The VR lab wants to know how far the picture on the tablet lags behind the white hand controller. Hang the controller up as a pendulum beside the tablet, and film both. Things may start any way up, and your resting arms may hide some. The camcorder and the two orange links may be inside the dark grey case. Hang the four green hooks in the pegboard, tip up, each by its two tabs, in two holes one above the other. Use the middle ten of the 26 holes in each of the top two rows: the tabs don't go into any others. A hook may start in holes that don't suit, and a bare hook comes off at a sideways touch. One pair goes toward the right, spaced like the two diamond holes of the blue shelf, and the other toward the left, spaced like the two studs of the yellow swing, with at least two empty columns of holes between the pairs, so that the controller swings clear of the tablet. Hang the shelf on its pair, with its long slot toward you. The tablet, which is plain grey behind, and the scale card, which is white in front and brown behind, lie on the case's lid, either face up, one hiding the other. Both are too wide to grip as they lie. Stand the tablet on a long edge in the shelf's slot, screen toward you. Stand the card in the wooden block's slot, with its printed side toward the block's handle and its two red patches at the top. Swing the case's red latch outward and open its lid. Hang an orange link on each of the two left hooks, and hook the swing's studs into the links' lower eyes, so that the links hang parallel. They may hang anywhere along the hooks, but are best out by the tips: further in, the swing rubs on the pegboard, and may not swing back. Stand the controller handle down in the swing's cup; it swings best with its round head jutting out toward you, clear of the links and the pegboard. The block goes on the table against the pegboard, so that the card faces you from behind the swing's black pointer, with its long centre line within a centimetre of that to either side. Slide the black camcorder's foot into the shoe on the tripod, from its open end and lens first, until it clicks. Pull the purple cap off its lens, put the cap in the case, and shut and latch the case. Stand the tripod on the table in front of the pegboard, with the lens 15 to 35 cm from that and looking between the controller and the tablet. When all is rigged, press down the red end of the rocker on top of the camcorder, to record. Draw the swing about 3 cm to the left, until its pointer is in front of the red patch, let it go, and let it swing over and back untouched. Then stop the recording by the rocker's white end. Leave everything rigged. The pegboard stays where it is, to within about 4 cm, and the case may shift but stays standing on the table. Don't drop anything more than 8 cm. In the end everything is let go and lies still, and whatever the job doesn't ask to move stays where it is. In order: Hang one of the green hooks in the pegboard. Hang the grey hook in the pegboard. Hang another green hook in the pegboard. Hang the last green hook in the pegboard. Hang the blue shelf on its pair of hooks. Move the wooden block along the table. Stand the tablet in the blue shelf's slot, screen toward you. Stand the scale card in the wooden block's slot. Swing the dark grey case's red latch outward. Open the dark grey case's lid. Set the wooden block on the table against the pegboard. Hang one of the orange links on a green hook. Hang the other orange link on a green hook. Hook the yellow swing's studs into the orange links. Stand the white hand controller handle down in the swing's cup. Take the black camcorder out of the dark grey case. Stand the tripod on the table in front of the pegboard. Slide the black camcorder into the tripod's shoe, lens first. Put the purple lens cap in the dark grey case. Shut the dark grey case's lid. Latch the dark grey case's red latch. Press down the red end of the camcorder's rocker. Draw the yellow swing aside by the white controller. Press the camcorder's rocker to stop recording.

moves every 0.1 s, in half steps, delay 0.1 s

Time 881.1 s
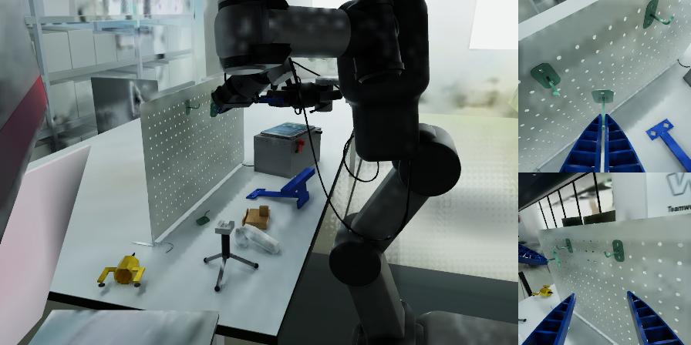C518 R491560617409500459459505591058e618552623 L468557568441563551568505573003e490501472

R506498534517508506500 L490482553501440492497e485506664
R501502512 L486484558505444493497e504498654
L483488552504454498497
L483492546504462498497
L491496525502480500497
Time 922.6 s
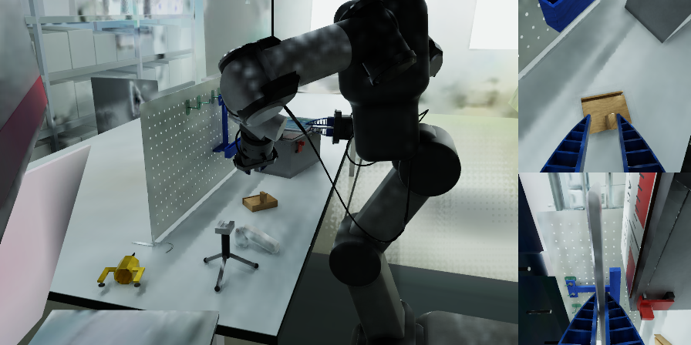C518 R540587642400499496499600502007e630526637 L494600565492558581595481523029e505530454

R466470459515436494494e448462560 L476466478550482519500
R466470467517436490494 L476464482546476521500
R466470467517436488494 L474466483543468524500
R466472467519436488494 L474466483541462524500
R464472468521438488494 L472468481537458526500
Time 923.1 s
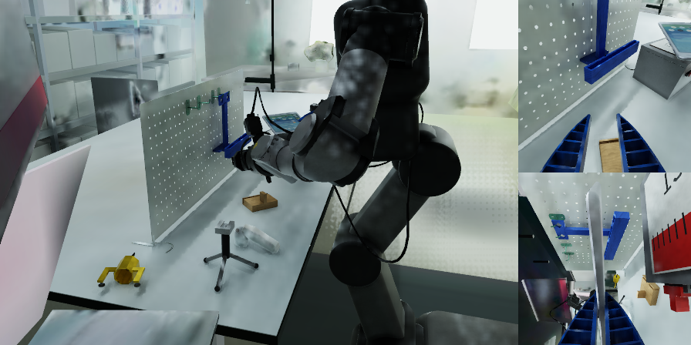C518 R534582631420515442506598517007e614515651 L487588562462515591592493540029e540553444

R460468468523440490494 L474476483525464526500
R458466466525438489494 L478482484515468525500
R454466469529440491494 L489490489507482513500
R453464471533444492494 L497502494502494500500
R453460471536446496494
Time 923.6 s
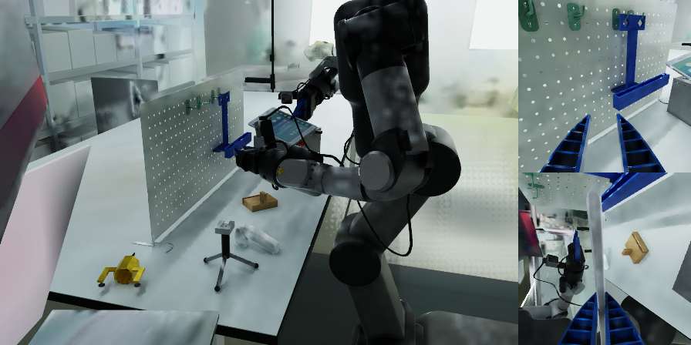C518 R527578624460541418505590542007e597508658 L484585560446500584584500554029e564564454

R454458469538444498494e430482505
R455458473543446504494
R449454471541448510494
R453456473543450512494
R455458475544450514494
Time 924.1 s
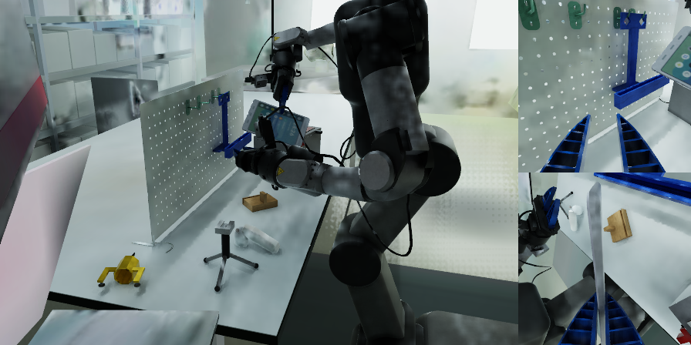C518 R517571619497573431479567571007e579502658 L484585560445500584584500555029e564564454

R458458478544450516494
R456460479544450519494
R456462481544450519494e435452479
R458464482544452519494e437436472
R455470489546450519494
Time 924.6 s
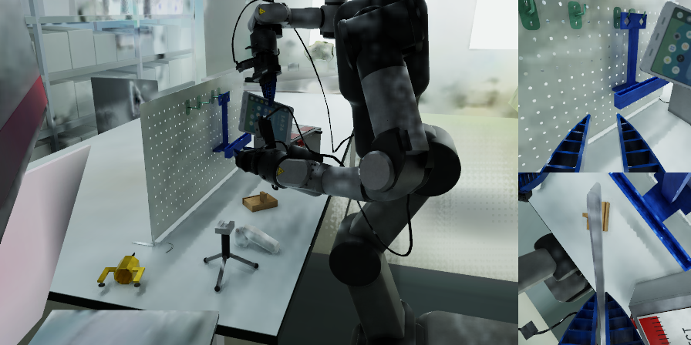C518 R506563616507596473436525573007e560492652 L484585560445500584584500555029e564564454

R452472487546450517494
R450480487546450513494
R445484490545450509494
R445494490541456506494
R441502492537464504494
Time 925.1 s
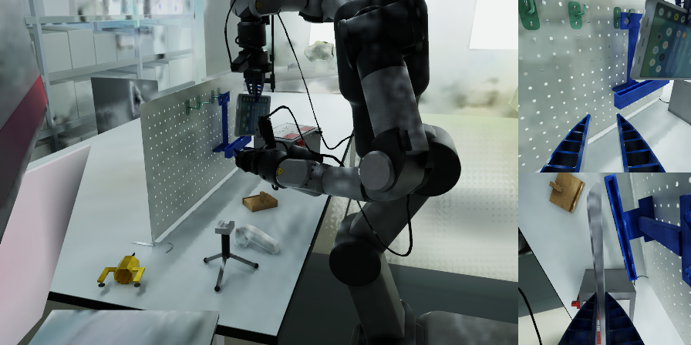C518 R494560614502599511411496546007e545482641 L484585560445500584584500555029e564564454

R449510491528472501494
R453514491524478497494
R473508495514490499494e472488459
R490500499e492488485
R496494502
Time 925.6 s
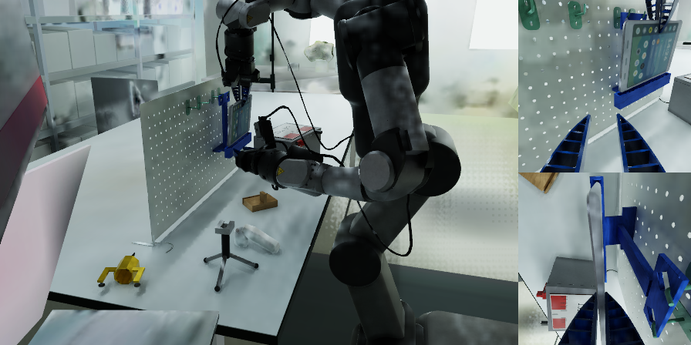C518 R485563613500596528405491531007e535479629 L484585560445500584584500555029e564564454

R498496500
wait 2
R498502502496498500494
R498506504494496499494
R500510502
R500512500e501480492
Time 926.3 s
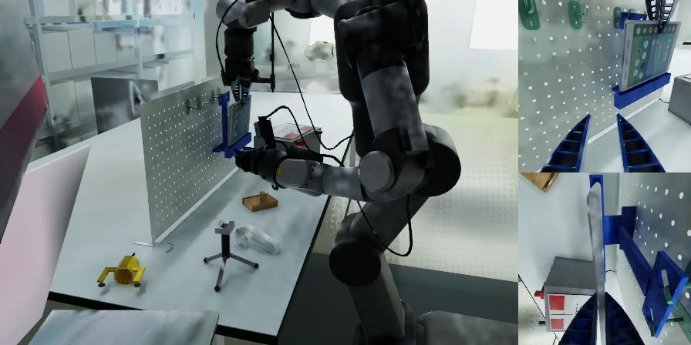C518 R485564613500597526405492530007e535478629 L484585560445500584584500555029e564564454

R500514500e501476488
R498510504
R498506500
hold
hold
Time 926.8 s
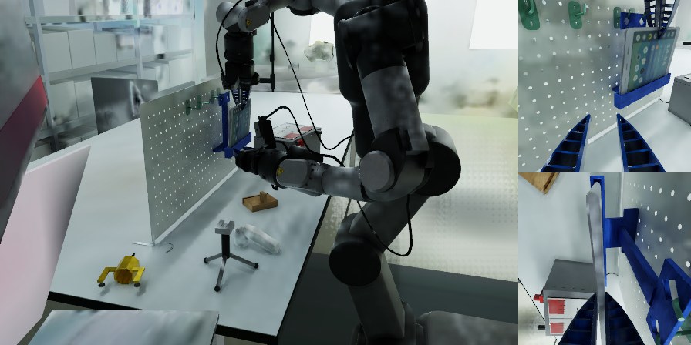C518 R485566613500597525405492530007e535476628 L484585560445500584584500555029e564564454

hold
R500506500
R500512500
R498514500
R498516498
R500516498
R500514500
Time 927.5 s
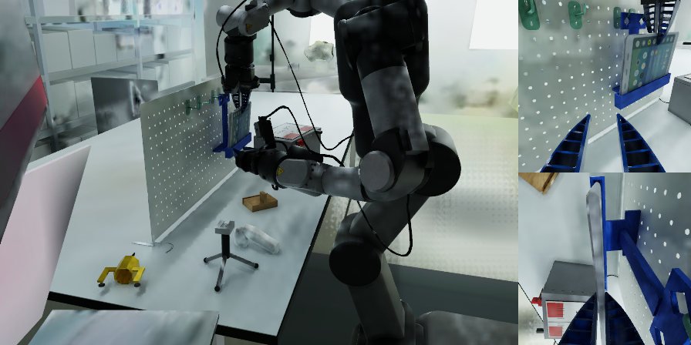C518 R485570613500597525405492530007e534478628 L484585560445500584584500555029e564564454

R500508500
R500504500
R498500500500500500528
R498500500500500500528
R500500500500500500520
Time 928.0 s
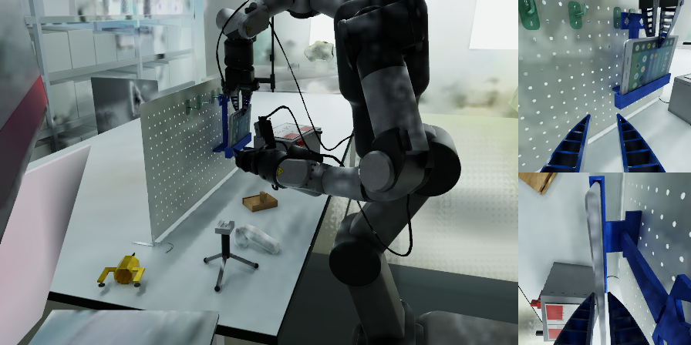C518 R485570613500597525405492530032e534478628 L484585560445500584584500555029e564564454

hold
hold
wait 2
R501476492
R503452486
R498440482
